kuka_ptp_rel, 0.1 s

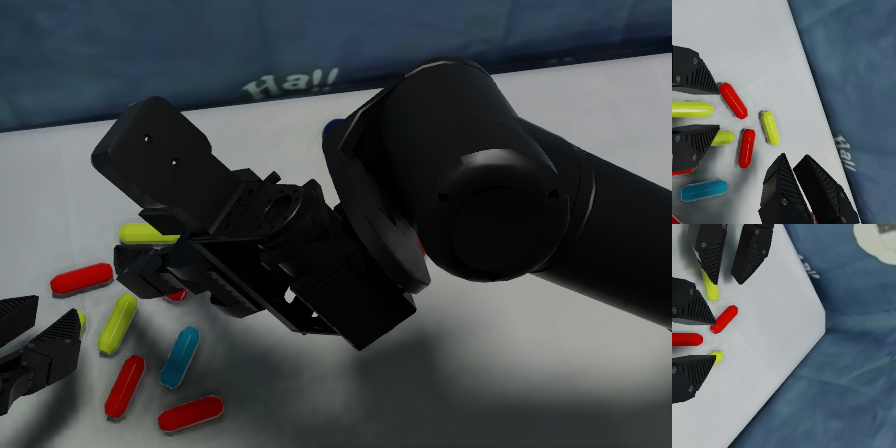R joints -44 -19 49 -110 -85 67 -47, 456 101 108, 47 48 -74, 71 -71 0, 29. L joints 3 19 -3 -138 -33 78 -66, 427 196 65, 55 -38 -74, -57 -82 0, 29. Camera 147 34 761, 39 -11 -91, -27 -96 0

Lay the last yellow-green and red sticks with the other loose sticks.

END
